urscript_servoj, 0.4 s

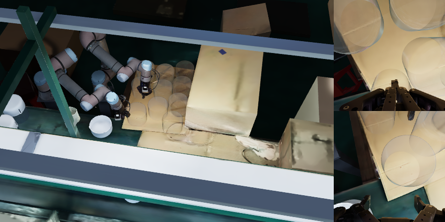R joints 138 -52 61 -96 -76 78, 342 447 176, -22 12 -97, 49 87 0, 87. L joints 146 -98 122 -116 -105 84, 176 601 175, 23 -12 -97, 47 88 0, 0. Camera 1832 776 2299, -58 0 -81, 1 100 0
servoj([2.4117, -0.9086, 1.0718, -1.6777, -1.3203, 1.3625]) # right
rq_move(1) # right
servoj([2.5408, -1.7122, 2.1342, -2.0223, -1.8242, 1.4696]) # left
rq_move(255) # left

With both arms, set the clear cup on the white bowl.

servoj([2.4513, -0.7347, 0.8095, -1.5916, -1.3071, 1.3754]) # right
servoj([2.5416, -1.7121, 2.1377, -2.0255, -1.8243, 1.4700]) # left
